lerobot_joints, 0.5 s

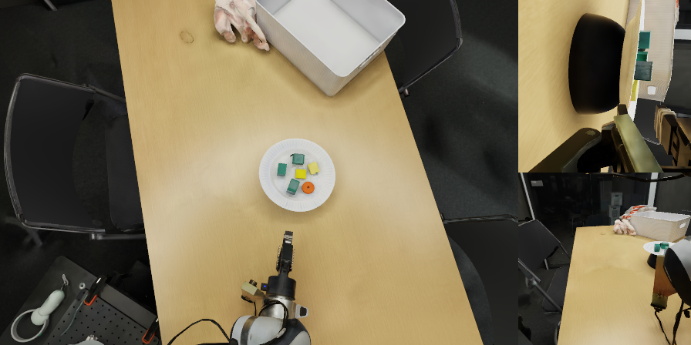R joints -40 30 -1 -114 103 117 -55, 637 -293 106, 89 38 -25, 23 10 97, 27. Camera 569 -243 1078, 18 12 -98, 54 -84 0
{"j1.pos": -40.1, "j2.pos": 30.0, "j3.pos": -1.0, "j4.pos": -113.9, "j5.pos": 103.0, "j6.pos": 116.5, "j7.pos": -55.2, "grip.pos": 31}

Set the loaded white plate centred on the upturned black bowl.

{"j1.pos": -39.7, "j2.pos": 30.5, "j3.pos": -1.3, "j4.pos": -113.4, "j5.pos": 103.1, "j6.pos": 116.6, "j7.pos": -55.0, "grip.pos": 30}
